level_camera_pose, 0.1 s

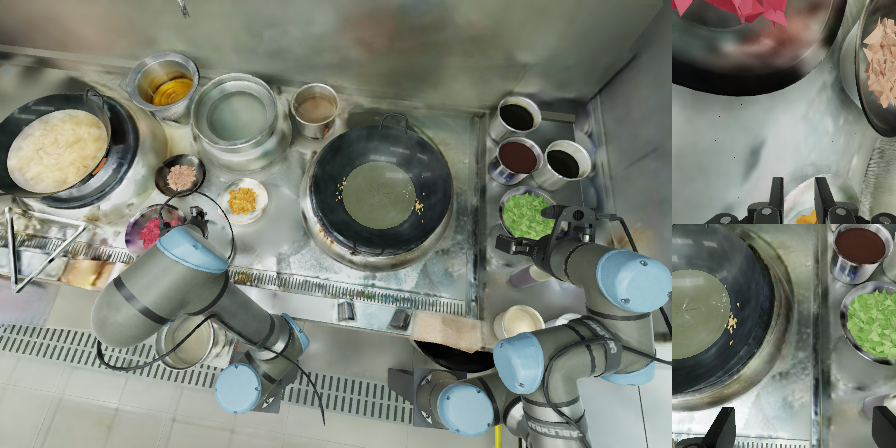R 409 725 228, 4 88 48, 100 0 -10, 88. L -463 1124 437, -13 76 63, -9 -64 76, 23. Camera 1207, 0 94 35, 100 0 0
R602681307504588548600500490088 L384781359487576563491436576023

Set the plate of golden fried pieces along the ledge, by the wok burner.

L390788355503576565504434575024
